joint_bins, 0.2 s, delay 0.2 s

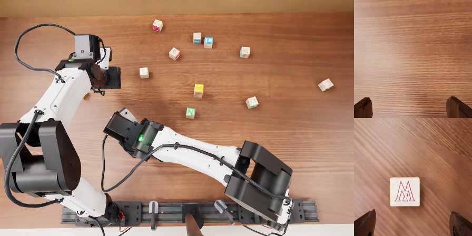R joints 63 118 86 -36 9 18, 233 162 63, 29 26 -92, 69 -73 1, 61. L joints 2 106 75 -36 -1 1, 428 266 81, 39 1 -92, 0 -100 -1, 63. Camera 64 30 787, 30 1 -95, -1 -100 -1

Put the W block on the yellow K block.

128 128 128 128 128 128 166 128 128 129 128 128 128 174
